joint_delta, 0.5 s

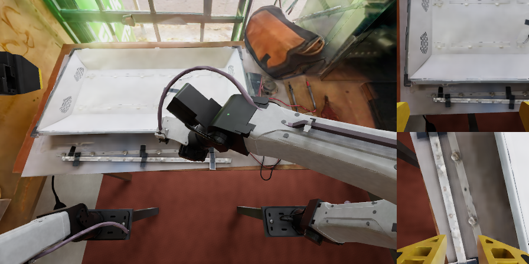R joints 55 96 69 -41 -8 -20, 203 27 108, 10 39 -92, 97 -24 0, 25. L joints 14 76 98 -85 7 12, 268 346 315, 47 0 -88, 0 -100 0, 94. Camera 56 -3 563, 39 -1 -92, -1 -100 0

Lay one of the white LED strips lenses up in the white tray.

R541604545566461425499
